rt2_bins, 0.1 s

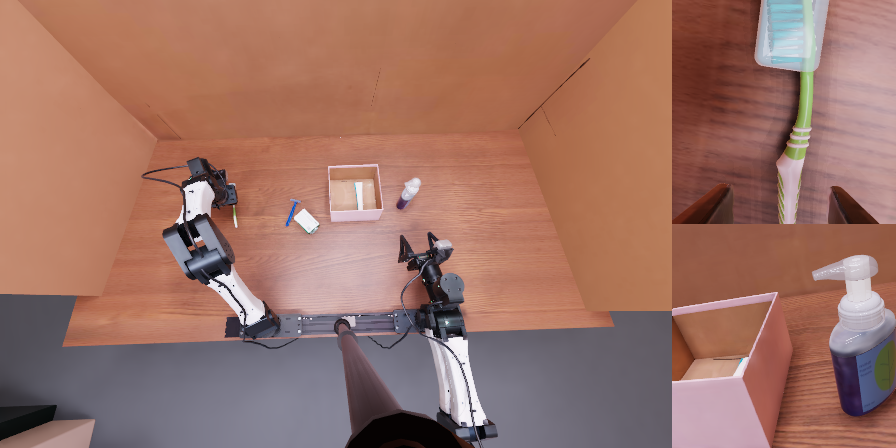R 239 -215 168, 97 18 -13, 15 -97 -21, 91. L 446 427 42, 28 6 -96, 19 -98 0, 35. Camera 36 39 894, 33 -1 -94, -3 -100 0

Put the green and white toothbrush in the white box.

0 128 128 128 128 128 128 0 128 128 128 128 128 128 156
